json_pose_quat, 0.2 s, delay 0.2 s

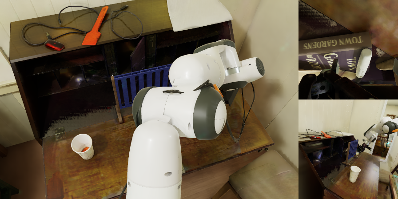R 563 -431 46, 48 39 -79, -63 78 0, 88. Camera -4 4 908, 55 -20 -81, -34 -94 0
{"arm": {"position": [0.563, -0.431, 0.046], "rotation": [0.307, -0.313, 0.892, 0.110], "gripper": 0.088}}

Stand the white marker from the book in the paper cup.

{"arm": {"position": [0.562, -0.430, 0.048], "rotation": [0.307, -0.310, 0.893, 0.108], "gripper": 0.045}}
